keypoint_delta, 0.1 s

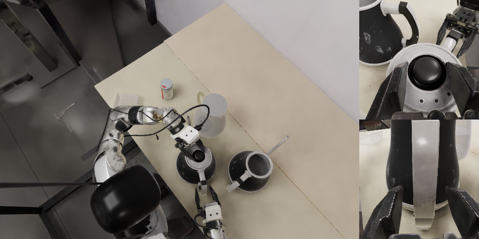R 84 899 72, -22 21 95, 98 2 22, 45. L 61 810 179, 60 48 -63, -72 -2 -69, 39. Camera 996, 0 94 35, 100 0 0

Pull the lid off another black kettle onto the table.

R496501506497501499506500501 L499503500502500503496500496
